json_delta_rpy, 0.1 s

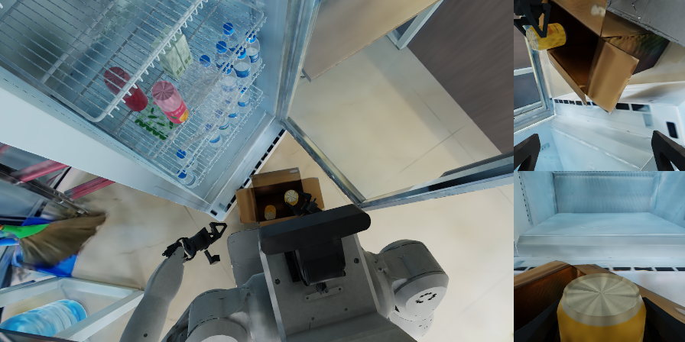R 271 -103 434, 75 66 -1, 66 -75 0, 62. L 208 235 530, 23 -70 -67, -22 64 -74, 89. Camera 169 86 1746, 19 -5 -98, -25 -97 0

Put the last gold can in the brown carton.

{"right": {"position": {"x": 0.8, "y": 0.3, "z": 3.9}, "rotation": {"roll": 0.1, "pitch": -0.5, "yaw": -0.2}, "grip": 0.85}}
